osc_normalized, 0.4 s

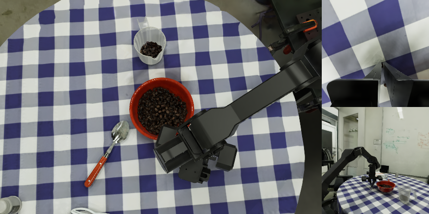R 477 105 14, 6 8 -99, 81 -59 0, 3. Camera 580 165 903, -7 -22 -97, -95 32 0

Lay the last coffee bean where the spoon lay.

[-0.008, -0.010, 0.011, -0.006, -0.002, 0.001, 0.58]
